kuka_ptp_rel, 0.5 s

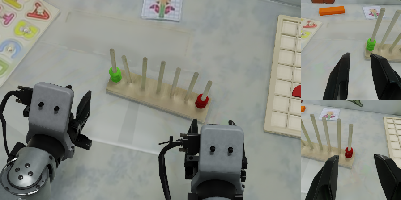R joints -25 -15 18 -38 42 59 -39, 317 -64 112, 90 16 -41, 18 -98 1, 43. L joints -14 20 -3 -37 -32 55 24, 326 140 88, 91 -5 -42, -5 -100 -1, 26. Camera 117 -24 711, 34 9 -94, 24 -97 0

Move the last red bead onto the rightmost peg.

R: PTP_REL {A1 2.63, A2 -0.56, A3 0.00, A4 -3.70, A5 0.71, A6 0.86, A7 -1.06}
R: GRIP(43.7)
L: GRIP(25.4)
